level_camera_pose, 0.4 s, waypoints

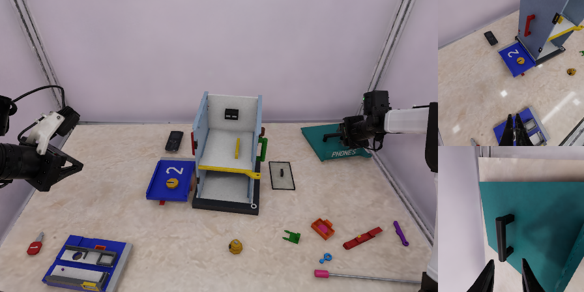R 422 600 761, -14 72 68, 15 69 -71, 31. L -288 398 407, 41 67 61, 83 0 -56, 4. Camera 664, 0 65 76, 100 0 0
R606650440486572568515569429031 L428599352541567561583500444004

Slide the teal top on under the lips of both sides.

R606649442487571569513571430032 L428599352541567562583501444005
